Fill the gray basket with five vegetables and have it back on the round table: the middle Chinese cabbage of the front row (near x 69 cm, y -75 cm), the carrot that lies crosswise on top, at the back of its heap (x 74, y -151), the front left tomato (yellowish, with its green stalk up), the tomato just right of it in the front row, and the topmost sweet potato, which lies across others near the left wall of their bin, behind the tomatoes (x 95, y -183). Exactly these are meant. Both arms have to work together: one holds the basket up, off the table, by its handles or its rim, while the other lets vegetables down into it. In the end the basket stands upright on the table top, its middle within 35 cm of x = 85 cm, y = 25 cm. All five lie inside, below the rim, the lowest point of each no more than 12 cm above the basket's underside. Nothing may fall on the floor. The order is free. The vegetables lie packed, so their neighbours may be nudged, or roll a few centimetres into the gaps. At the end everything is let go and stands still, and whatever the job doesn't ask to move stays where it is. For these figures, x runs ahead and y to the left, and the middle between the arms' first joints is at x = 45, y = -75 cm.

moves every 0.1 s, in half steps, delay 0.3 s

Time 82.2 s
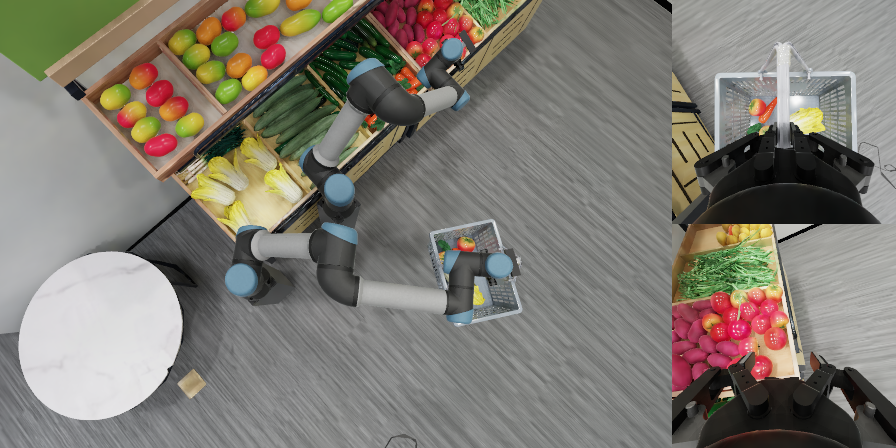C579 R627850511529581551559526423085 L639837274525597505520500402017

R325516631504454495500
R282518653505444493500
R331516606504458495500
R394512563503474497500
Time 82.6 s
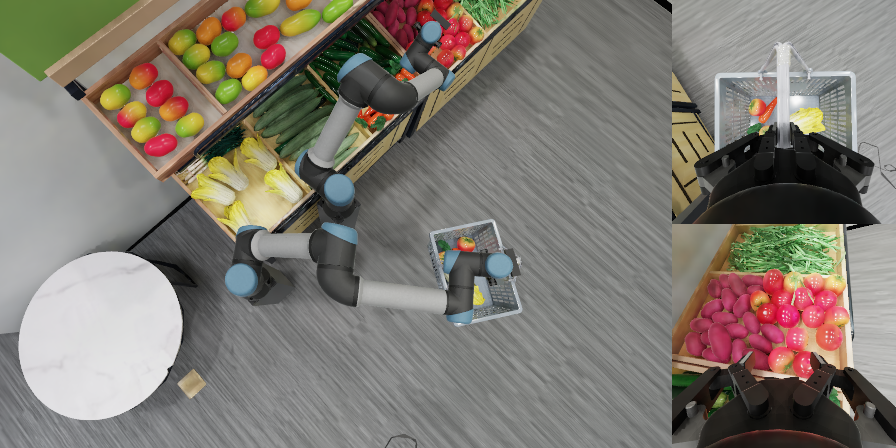C579 R597852540515579560581526447085 L639837274525597505520500402017

R454506529503488499500
R488504508
hold
hold
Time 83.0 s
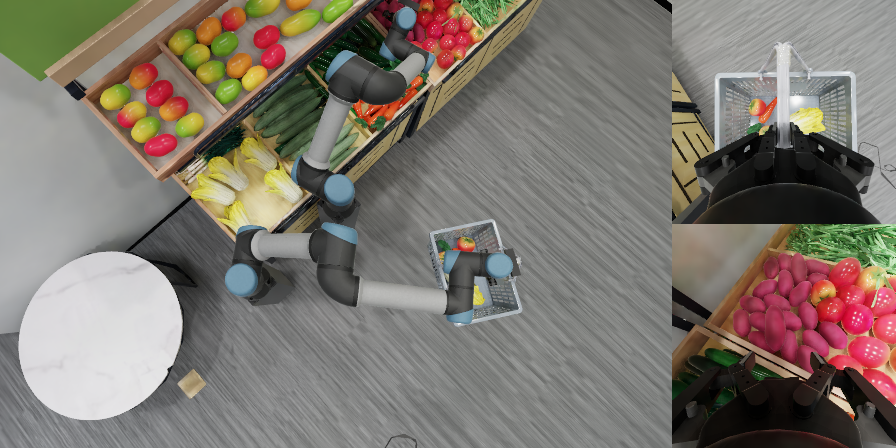C579 R569854558502577564592524469085 L639837274525597505520500402017

hold
hold
hold
hold
hold
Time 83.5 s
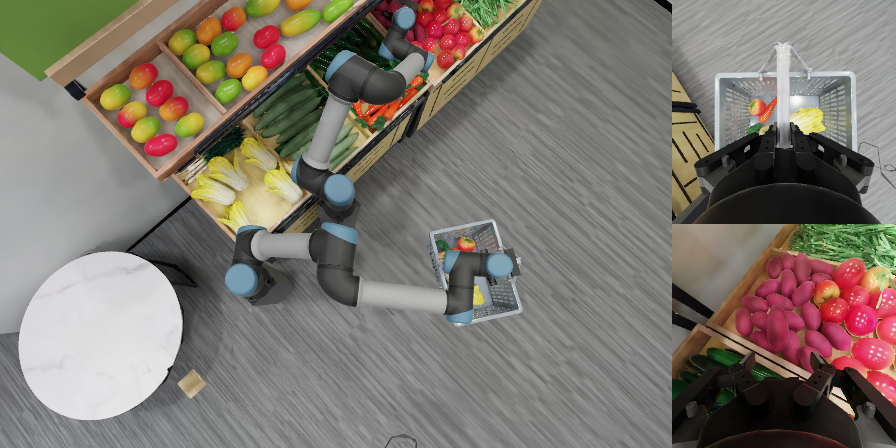C579 R568854559501577564592524470085 L639837274525597505520500402017

hold
R502508516
R505530556500494496500
R508562603499490491500
R503586629499486487500
R495590617498486488500
R493568581499490491500
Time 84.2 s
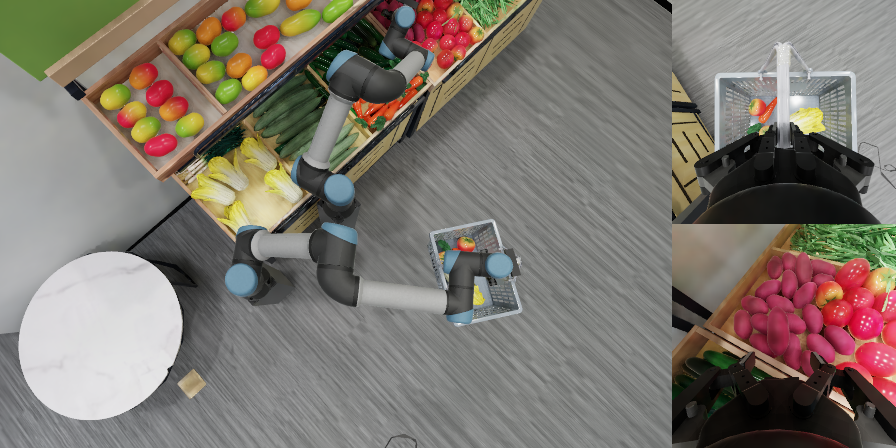C579 R569859567501576564594522473085 L639837274525597505520500402017

R496536537
R499512508
hold
hold
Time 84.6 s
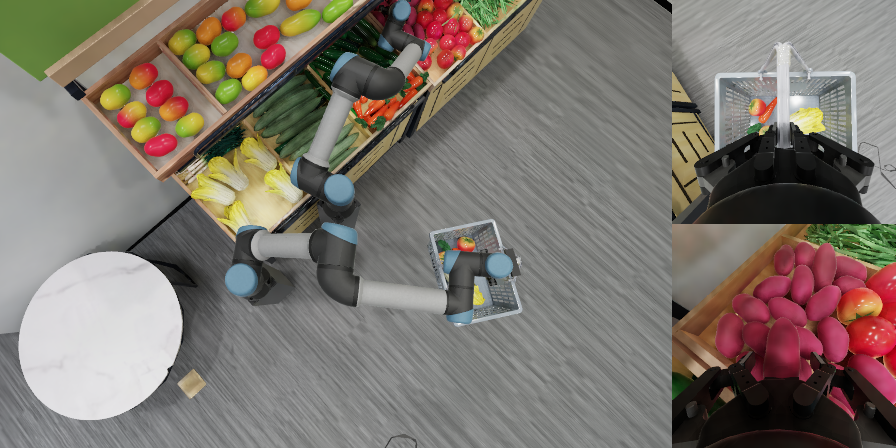C579 R568871583501577564596517479085 L639837274525597505520500402017

hold
hold
R501498498500500500460
R500498500500500500460
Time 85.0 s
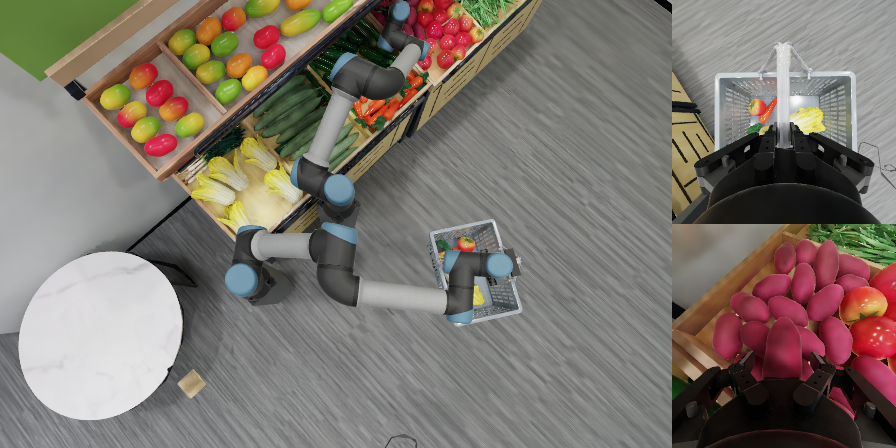C579 R568872584501577564596516479085 L639837274525597505520500402017

R500496500500500500460
R502496501500500500460
R502498501500500500460
R500498500500500500460
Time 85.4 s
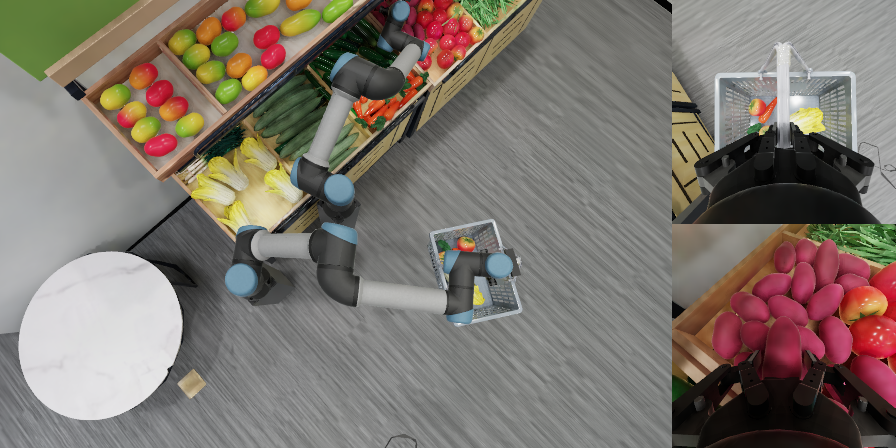C579 R568872584501577564596516479060 L639837274525597505520500402017

R500498500500500500460
R500500500500500500460
R502500501
hold
